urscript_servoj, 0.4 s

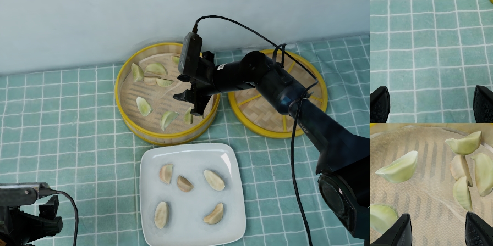R joints 15 128 -100 48 43 -86, 493 -33 107, 31 62 -72, 93 -34 11, 40. L joints -1 58 -34 -12 33 12, 264 268 173, 60 -7 -79, -11 -99 0, 64. Camera 149 8 773, 36 -5 -93, -14 -99 0
servoj([0.2594, 2.2299, -1.7446, 0.8390, 0.7570, -1.4960]) # right
rq_move(153) # right
servoj([-0.0148, 1.0131, -0.6015, -0.2015, 0.5725, 0.2110]) # left
rq_move(91) # left

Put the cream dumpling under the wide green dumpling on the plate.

servoj([0.2336, 2.3407, -1.9014, 0.8862, 0.8142, -1.5818]) # right
rq_move(152) # right
